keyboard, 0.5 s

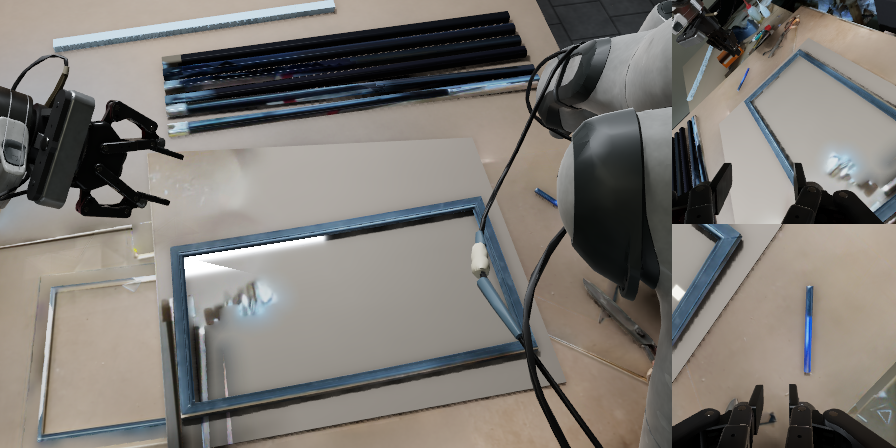R 400 872 628, 1 100 -1, 67 0 74, 25. L -211 694 532, 78 62 13, -30 54 -79, 57. Camera 986, 0 83 55, 100 0 0

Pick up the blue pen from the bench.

R> d11 f59 w27 e1 L> x1
